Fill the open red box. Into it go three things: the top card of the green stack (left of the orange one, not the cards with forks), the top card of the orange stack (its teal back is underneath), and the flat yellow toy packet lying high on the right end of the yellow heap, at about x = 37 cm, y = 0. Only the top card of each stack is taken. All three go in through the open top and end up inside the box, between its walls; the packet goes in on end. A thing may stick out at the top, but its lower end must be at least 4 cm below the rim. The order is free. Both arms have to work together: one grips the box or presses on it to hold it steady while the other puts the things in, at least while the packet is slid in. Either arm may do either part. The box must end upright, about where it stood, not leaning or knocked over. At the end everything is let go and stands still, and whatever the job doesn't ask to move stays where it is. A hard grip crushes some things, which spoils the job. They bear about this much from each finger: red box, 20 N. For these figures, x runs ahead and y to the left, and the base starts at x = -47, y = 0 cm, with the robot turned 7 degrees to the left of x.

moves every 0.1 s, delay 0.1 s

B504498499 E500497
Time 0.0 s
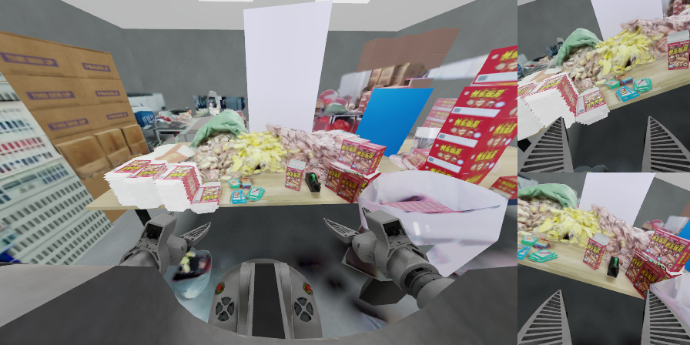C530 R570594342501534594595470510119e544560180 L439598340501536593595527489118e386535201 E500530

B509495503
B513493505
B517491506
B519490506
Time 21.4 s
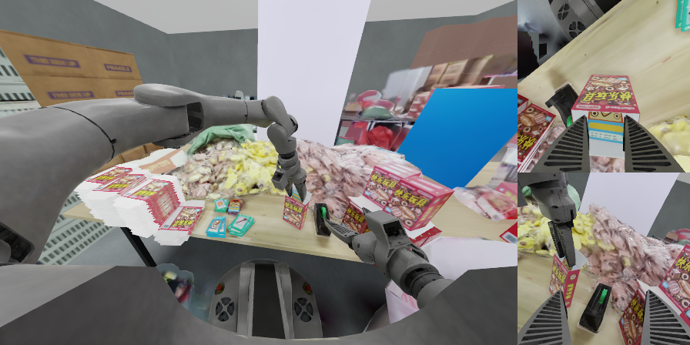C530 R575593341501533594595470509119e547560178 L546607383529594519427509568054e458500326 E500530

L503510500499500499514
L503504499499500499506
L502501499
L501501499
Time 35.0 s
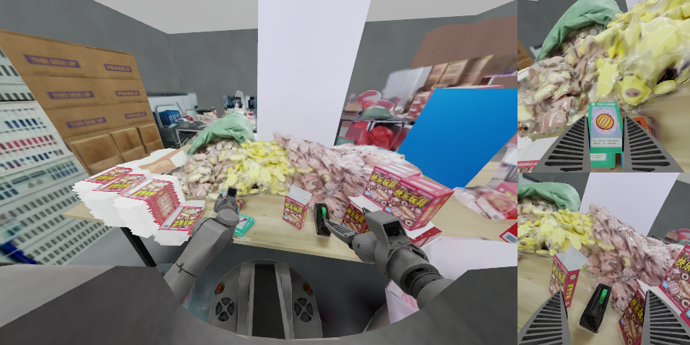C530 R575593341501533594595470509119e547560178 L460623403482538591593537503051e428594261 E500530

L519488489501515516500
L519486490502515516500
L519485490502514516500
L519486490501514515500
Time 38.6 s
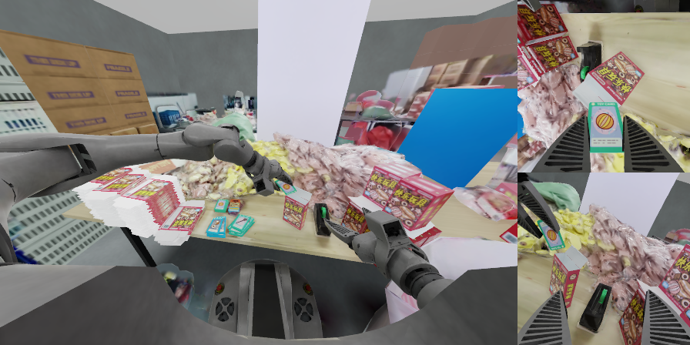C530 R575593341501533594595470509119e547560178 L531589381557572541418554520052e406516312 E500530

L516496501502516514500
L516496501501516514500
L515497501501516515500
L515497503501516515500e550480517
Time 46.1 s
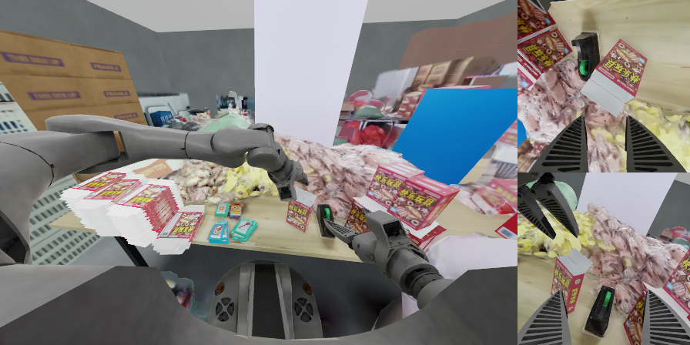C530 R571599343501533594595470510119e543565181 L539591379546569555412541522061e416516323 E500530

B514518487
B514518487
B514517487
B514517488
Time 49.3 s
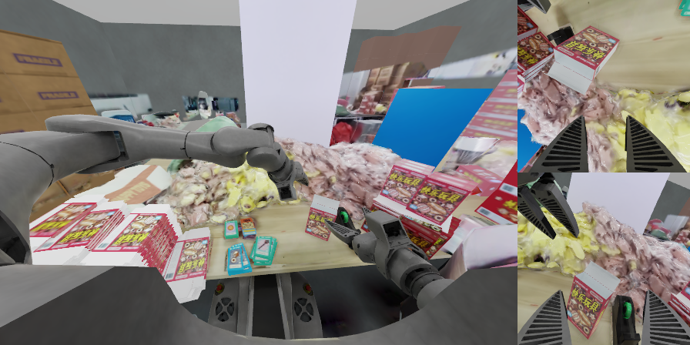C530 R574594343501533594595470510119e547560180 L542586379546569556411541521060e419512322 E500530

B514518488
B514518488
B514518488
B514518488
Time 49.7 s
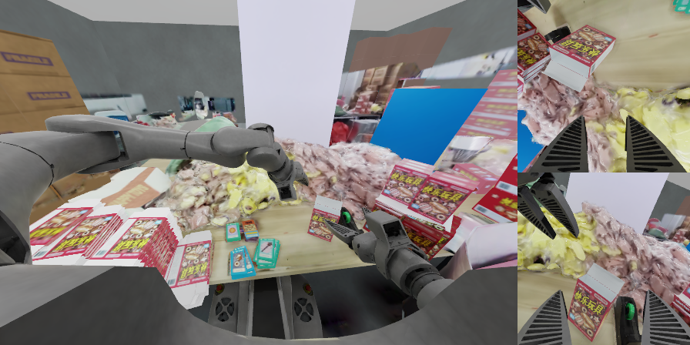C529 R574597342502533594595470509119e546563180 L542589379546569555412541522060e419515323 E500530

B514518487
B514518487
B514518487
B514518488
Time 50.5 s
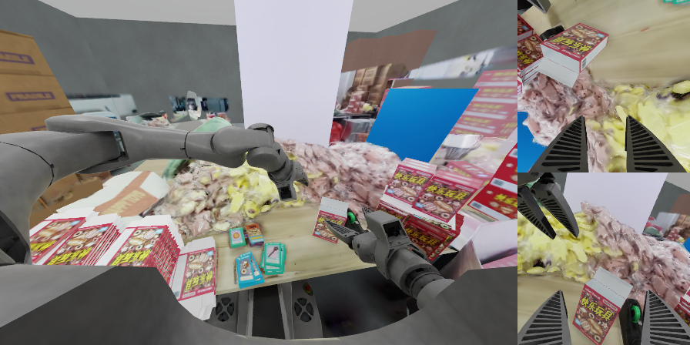C529 R571595343502533594595470509119e543562180 L539587379546569555412541522060e416513323 E500530

hold
hold
R499505503501502502500 L500505509502495496495
R499511505502505505500 L500510518504490492495
R498518507504507507500 L501521518505487489495
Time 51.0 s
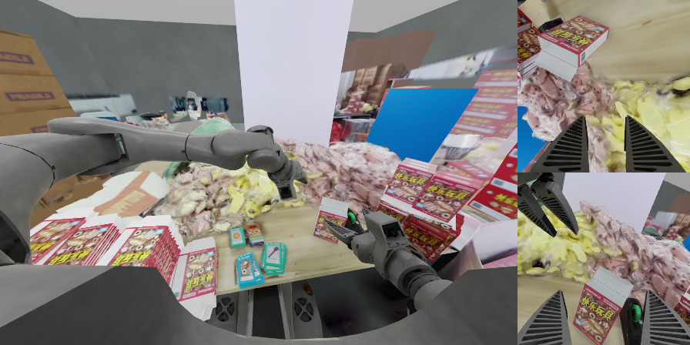C529 R571597343503533594596471507119e542562181 L538587382546566559412544519057e416516324 E500530

R497522508505508509500e497505504 L503525516505486487495
R496527509505509510500e501509506 L503529513505486486495
R495529509504508509500 L502530513505485486495
R495529509504508509500 L502531512504485487495
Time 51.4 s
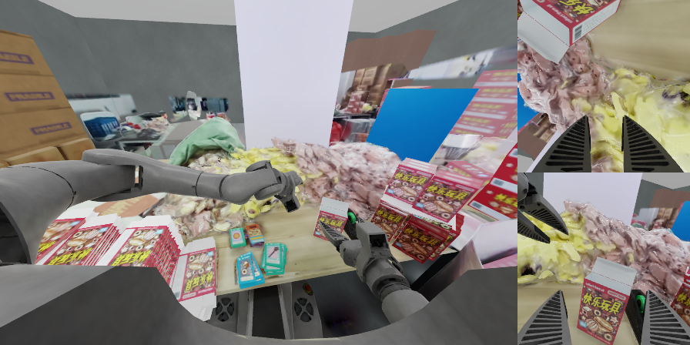C529 R570607346511528595598483494119e539564183 L538595391543552574418557508049e421533325 E500530

R497528509505509509500 L503530511504486487495
R498517506504506505500e509512505 L503521505502492492495
R498515504503504505500e516512503 L503518504502493493495
R495516504503503505500 L503513510504491491495
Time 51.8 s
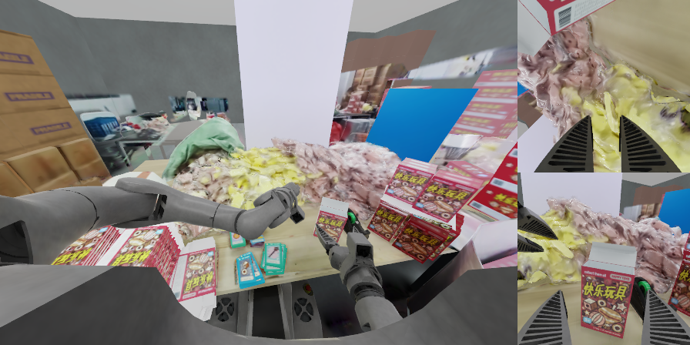C529 R570616348519525595598493482119e537568187 L538604396537542583427568498040e430549323 E500530

R496517504503504505500 L503517508503491491495
R498509504502503504500 L503512502502495495495
R499506503e511507502 L504507503501497496495
R499506502e515507500 L504505506501497496495
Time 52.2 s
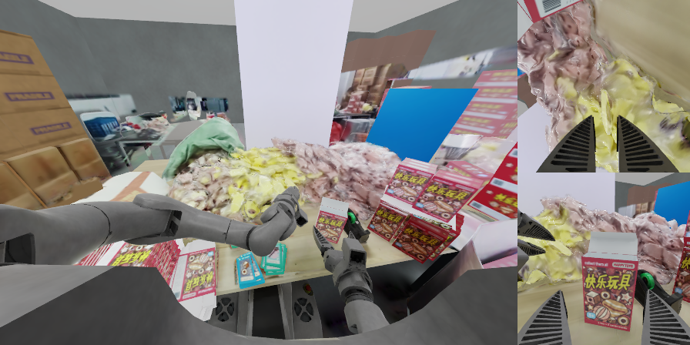C529 R569622349522523595598499478119e539571189 L538609399532535588433574494032e437558321 E500530

R497506502 L503506505501497496500
R497504501 L502506503501497497500
R498503501 L502504503501497498500
R499504501501501501500 L503502503501498498500
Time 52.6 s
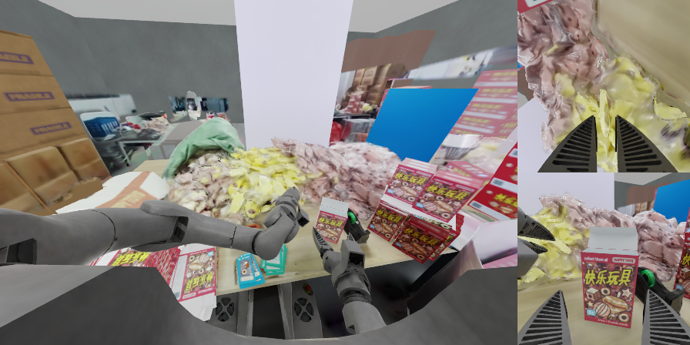C529 R569624349521523595598499478119e542573189 L538611402529533590436577493029e441561319 E500530

R499504501e507504501 L503501503501498497500
R499504501e508504501 L502502503501498497500
R498501502 L502503501
R498500501 L502502499e500509495
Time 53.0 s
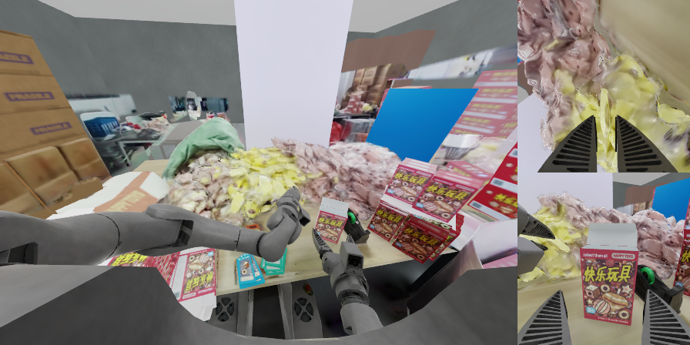C529 R569626349522523595597500477119e543574189 L539612403528531591438578492029e443563318 E500530

Le499507495
L501504497
L500503498
hold
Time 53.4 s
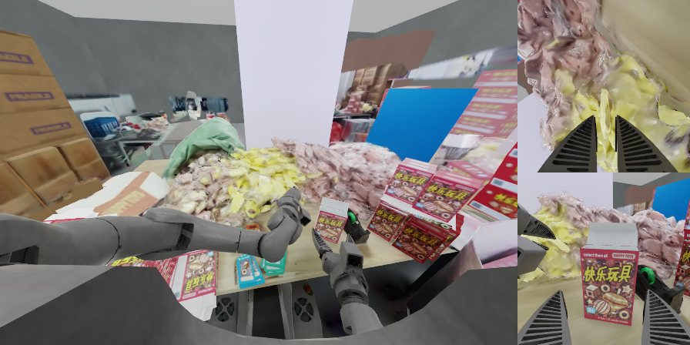C529 R569626349522523595597500477119e543574189 L539612404528531591439579492029e443565317 E500530

hold
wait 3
R504502509500503500500 L504502508
R508504517500505500500 L507504515
R509505522500506499500 L508506516
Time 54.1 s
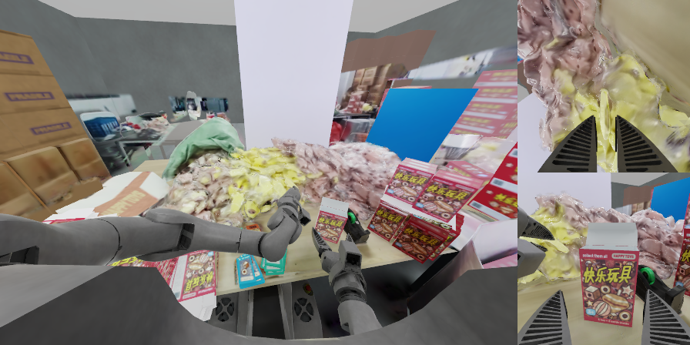C529 R570626352524522594597501475119e543576191 L540612406527530591439579492029e444565317 E500530

R509505522500506499500 L508507515
R509504522500506500495e498518522 L507507515
R509504522500506500495e501518522 L506507514
R504502514500503500495 L504504507500500500495
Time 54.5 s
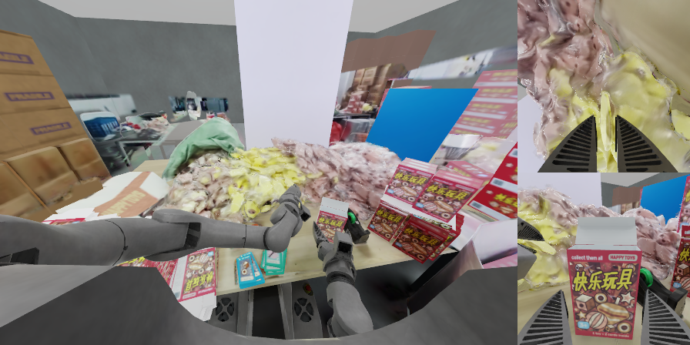C529 R574628360533522592594500466115e540582199 L542614412527530591439579492029e447565317 E500530

R501501506500501500495 L503502501500499500495
R500501500499500500495 L502501499499500500495
R500502500499500500495 L501500499499500500495
L500501500500500500495
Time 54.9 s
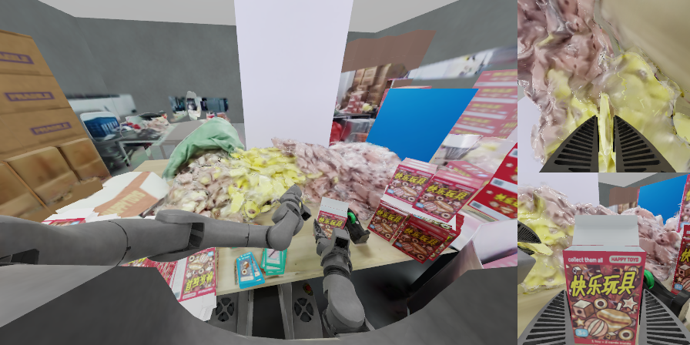C529 R574629362534522591594500465108e540584202 L543615413527530591439579492021e449566317 E500530

L500500500500500500495
L500500500500500500495
L501500500500500500495
L500500500500500500495
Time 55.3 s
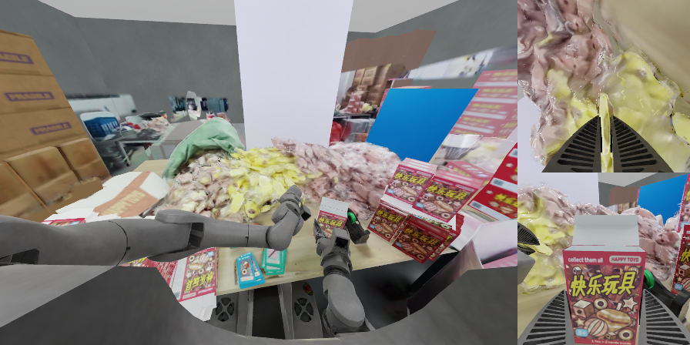C529 R574629362534522591594500465107e540584202 L543615413527530591439579492013e448566317 E500530

L500500500500500500495
L500500500500500500495
L500500500500500500495
L500500500500500500495
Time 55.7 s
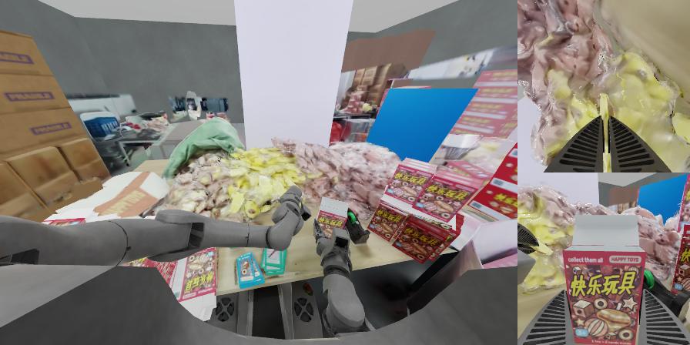C529 R574629362534522591594500465107e540584202 L543615413527530591439579492006e449565317 E500530

L500500500500500500495
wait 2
L501493500500500500508
L503487500
L503487500
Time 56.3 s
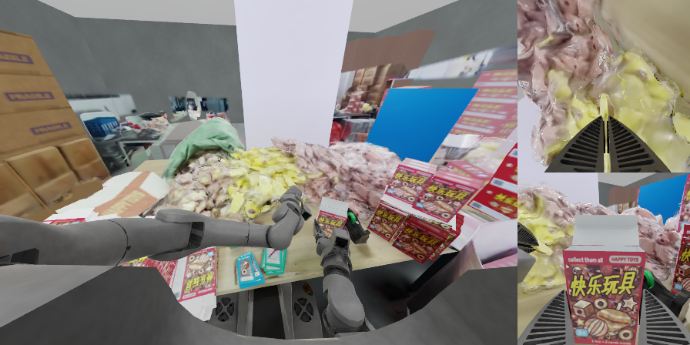C529 R574629362534522591594500465107e540584202 L543614413527531591439579491004e449565317 E500530

Re509502499 L502488501
Re510502499 L500488500
L500488501
L500490501
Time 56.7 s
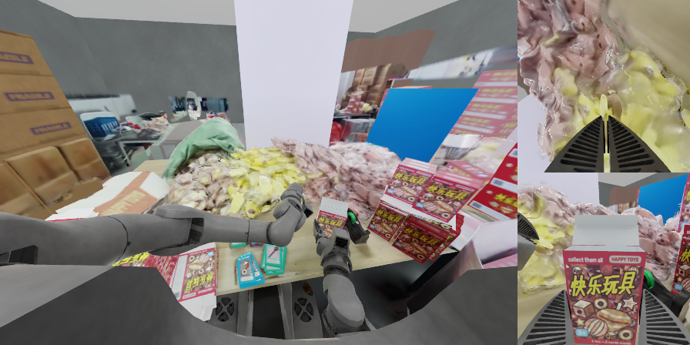C529 R574629362534522591594500465107e542585202 L544611413527531591439579491004e448563318 E500530

L500491501
L499491501
L499491501
L500491501
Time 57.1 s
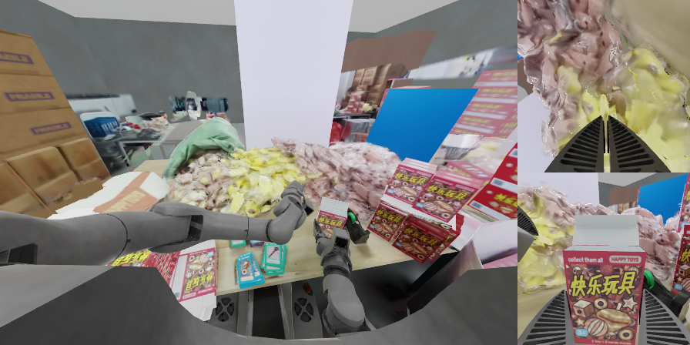C529 R574629362534522591594500465107e542585202 L544608413527531591439579491004e448562319 E500530

L500493501
L500496501
L499497501
L500497501
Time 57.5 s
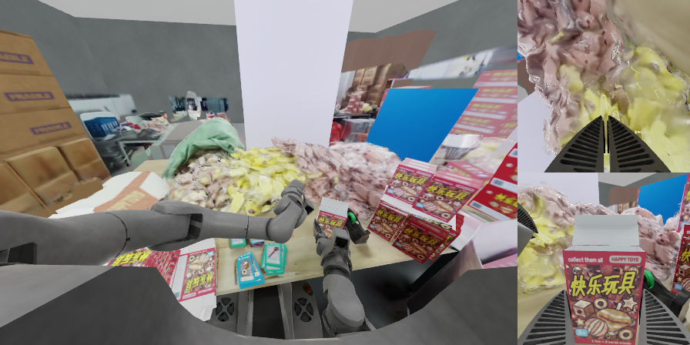C529 R574629362534522591594500465107e542585202 L544607413527531591439579492004e447561319 E500530

L500497501
L500497501
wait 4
L499493498494502498500
L497486496489504497500
L495482492486507497500
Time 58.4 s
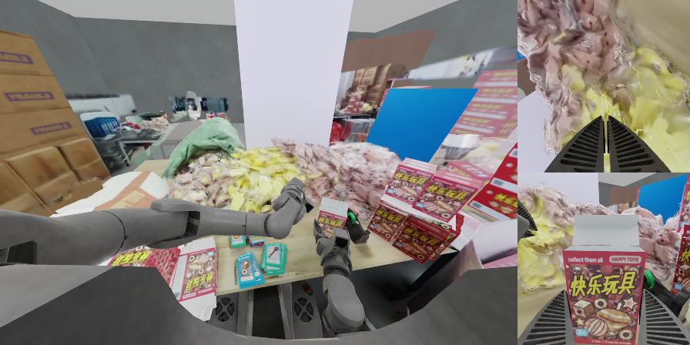C529 R574629362534522591594500465107e542585202 L544604412529535589441580488004e444559320 E500530

L494485488484509497500
L493486486484510497500
L492488484484510497500
L493490482484510496500
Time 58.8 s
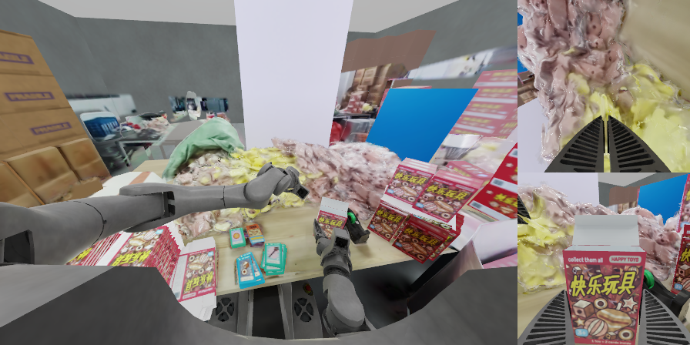C529 R574629362534522591594500465107e542585202 L542598408541552575443579477004e429549323 E500530

L494491481484510495500
L495492479484509495500
L495492478484509495500
L497493476484508495500
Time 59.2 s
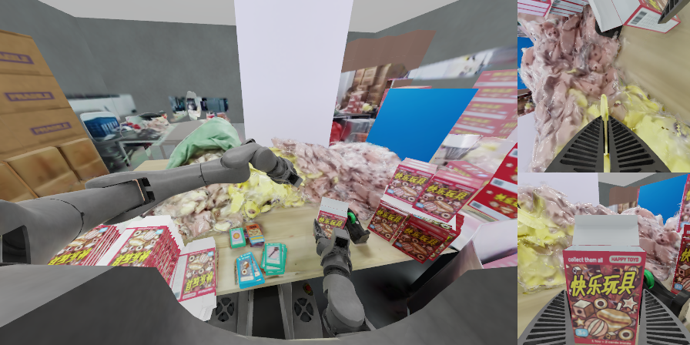C529 R574629362534522591594500465107e542585202 L541594400554564554445576466004e417542321 E500530

L496494476483507495500
L499494475483507494500
L500494475483506494500
L502495473482505494500
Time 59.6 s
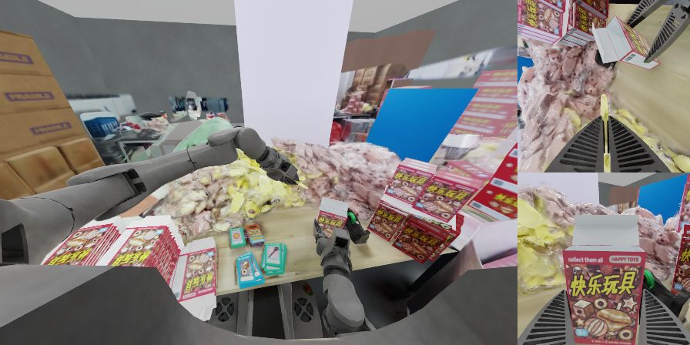C529 R574629362534522591594500465107e542585202 L540591390564569532447571453004e412539319 E500530

L504494473482505494500
L507494472482504494500
L510494472482503494500
L513494472481501494500
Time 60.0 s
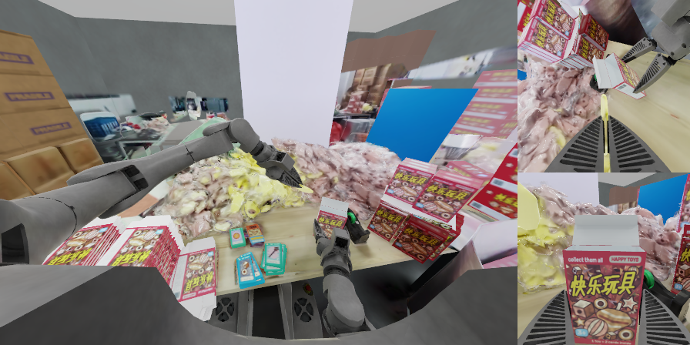C529 R574629362534522591594500465107e542585202 L541589379571570511449561439004e412538319 E500530

L515496472481500495500e508494506
L518497474480499496500e511490508
L519493481481498497500
L523493483481497498500
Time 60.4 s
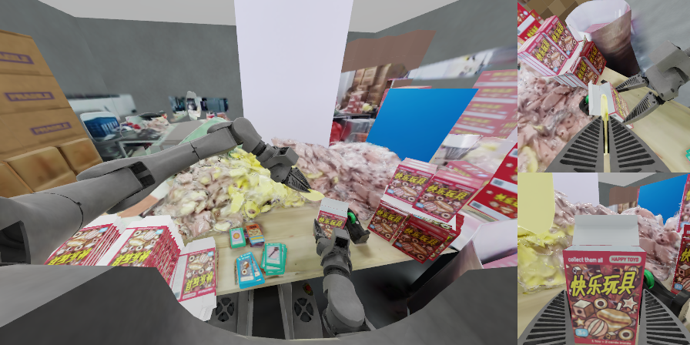C529 R574629362534522591594500465107e542585202 L547588368575565492453545424004e416537322 E500530

L527495483481496499500
L530496488481495500500e528490513
L531497491481495501500e531486513
L520496499489497501500
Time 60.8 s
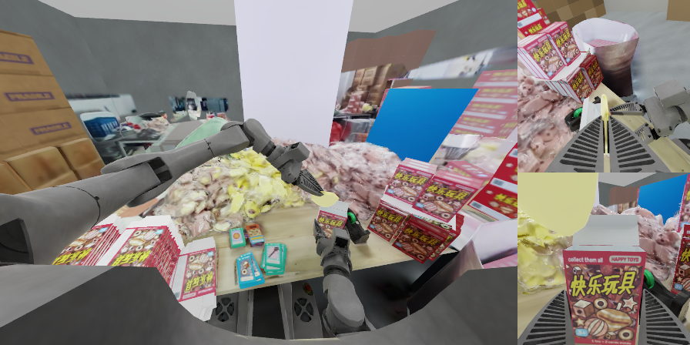C529 R574629362534522591594500465107e542585202 L557587362577561479458523412004e425535326 E500530

L518497501492498500500
L518500501490497500500
L518501500490497501500e523488506
L515501500492498501500e520486505
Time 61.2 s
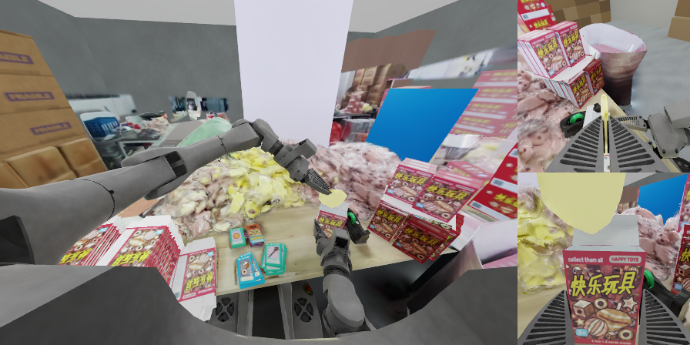C529 R574629362534522591594500465107e542585202 L564586362577558474462510408004e434532328 E500530

L510497504496499500500
L508499502496499500500
L507502499495500499500
L506503499495500499500
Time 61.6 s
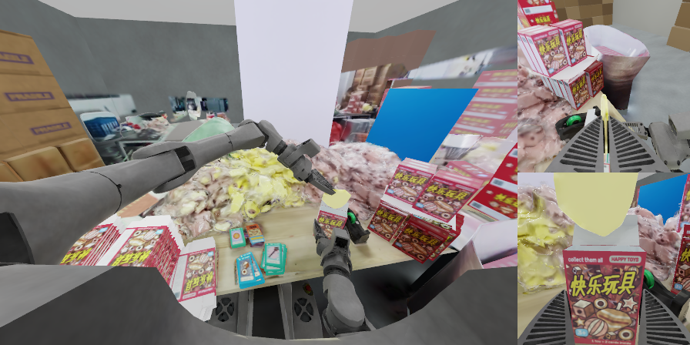C529 R574629362534522591594500465107e542585202 L568587364577557472464503407004e440529330 E500530

L506504500496500499500e510493502
L506504499496500499500e510492502
L505499504497499499500
L505500502497499499500
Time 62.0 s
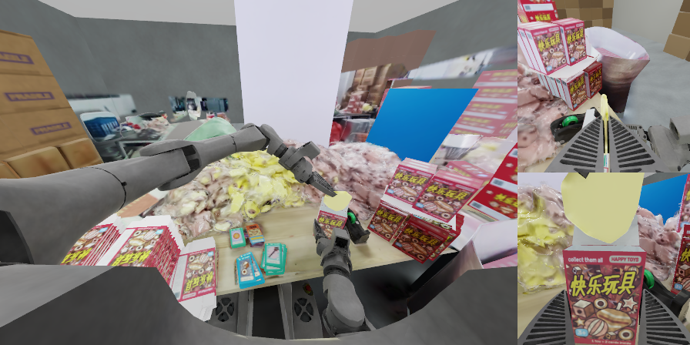C529 R574629362534522591594500465107e542585202 L569589364577555469464498407004e444528330 E500530

L504501499
L503500498
L502500497
L501500498
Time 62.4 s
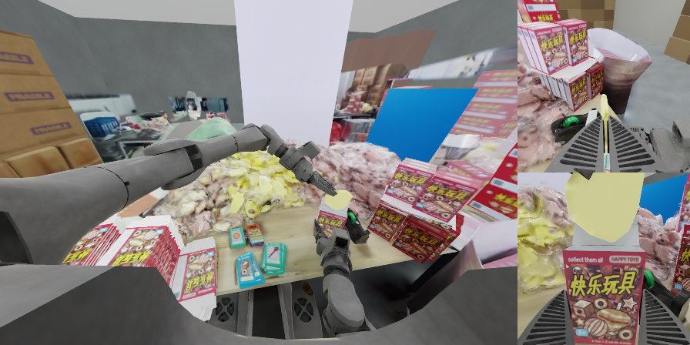C529 R574629362534522591594500465107e542585202 L570589365578554469465496406004e446528330 E500530

L501500498
L501500498
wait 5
L500507501499500498500
L500514503498500497500
L499519502
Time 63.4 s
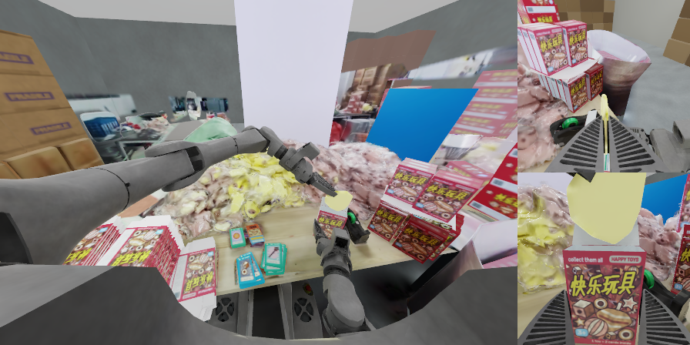C529 R574629362534522591594500465107e542585202 L570590365579552468464496407004e446529330 E500530

L500521500
L500525500
L500527501
L500528500
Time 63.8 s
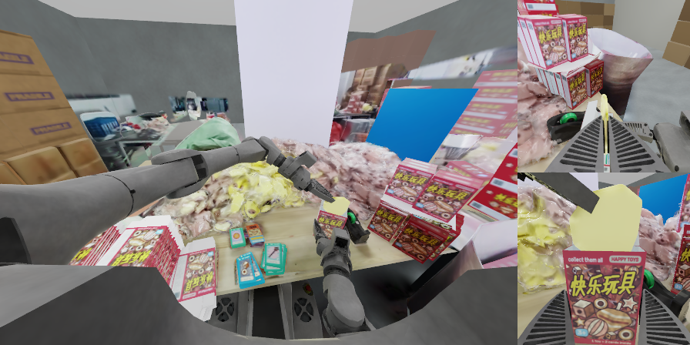C529 R574629362534522591594500465107e542585202 L570598365580551467465495407004e449533329 E500530

L500528499
L499518499501500500514e509501499
L500507500501500500514e505497500
L499496506501500500509
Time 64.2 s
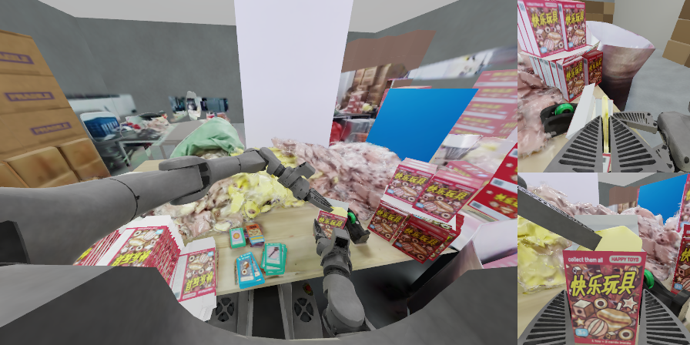C529 R574629362535522591594500465107e542585202 L571608364580551467464495407012e452536329 E500530

L499498502
L500499502
L499499502
L499500503
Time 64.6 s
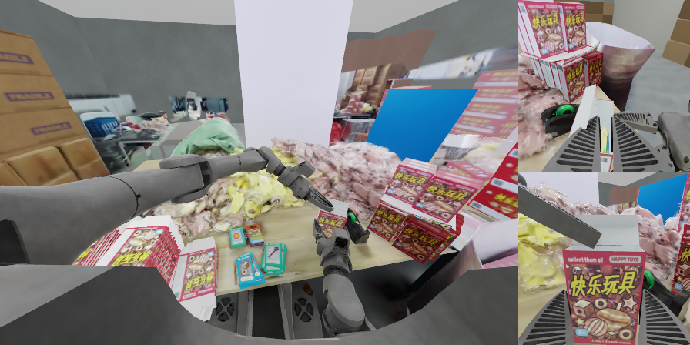C529 R574629362535522591594500465107e542585202 L571607364579551466464495407016e453535329 E500530

L494487504
L489475505
L486470506
L487471506
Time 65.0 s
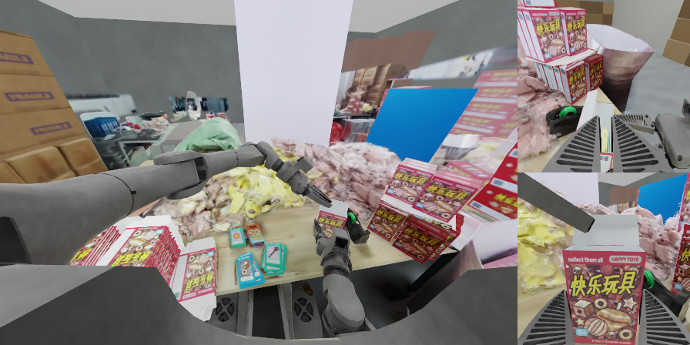C529 R574629362535522591594500465107e542585202 L568601366579551467464496407016e449533329 E500530

L492482503
L497493501
hold
hold
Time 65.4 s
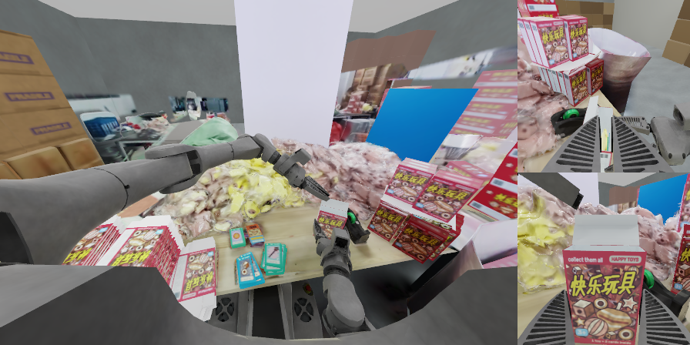C529 R574629362535522591594500465107e542585202 L566595367579551467464496407016e446529330 E500530

hold
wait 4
R500499500500500500512
R500499500500500500512
R500498500500500500509
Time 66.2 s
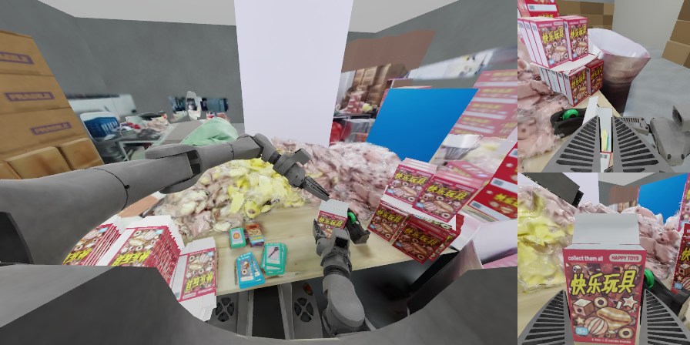C529 R574629362534523591594500465113e542585202 L565595367579551467464495407016e446529330 E500530

R500498500
hold
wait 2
R496496490501497500500 L496495497
R492494481501493500500 L492491494
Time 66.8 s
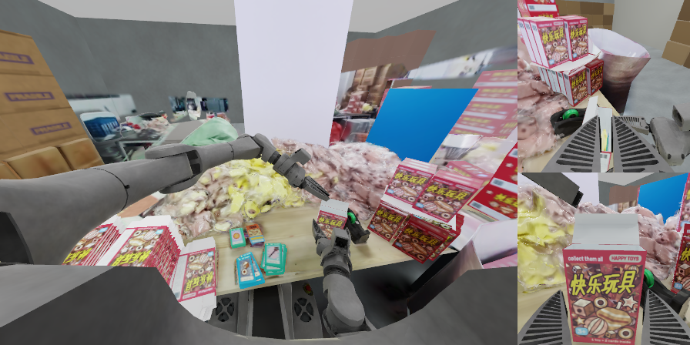C529 R574629362534523591594500465118e543584201 L565595366579551467464495407016e445529330 E500530

R493491478500493500500 L489489495
R497489481499495499500 L490490497
R497490485500496499500 L492492498
R499494488500497499500 L494494498
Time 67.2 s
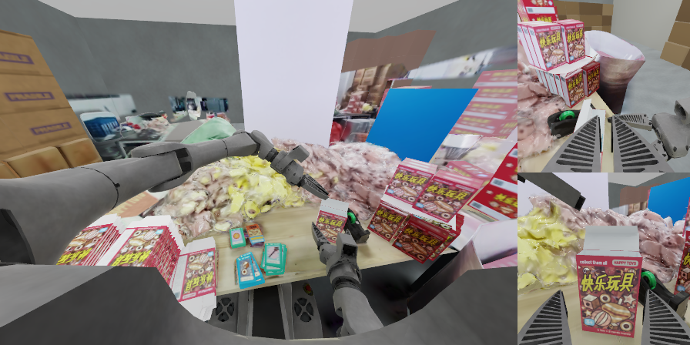C529 R570625355525522594597500474118e547579193 L562591364579551466464495407016e439528330 E500530

R500494491500497500500 L495495499e492490500
R500493493 L496496499e494489500
R500494494 L496495502
R500496495500499499500 L497496501
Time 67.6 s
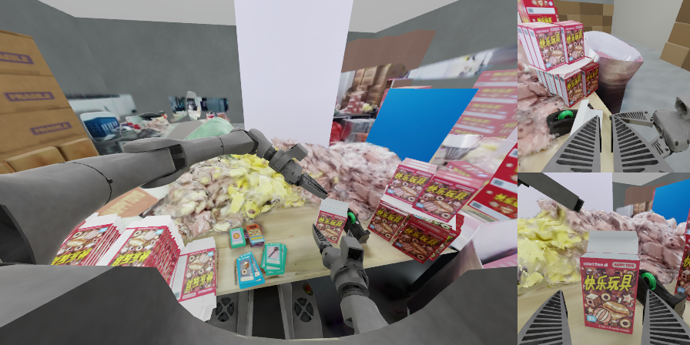C529 R569622351522522595597501477118e550575189 L560589363579551467464494407016e437526330 E500530

R500496495 L498498499
R500495496500498499500 L498498499
R500495496 L498498499
R501496497 L498499500
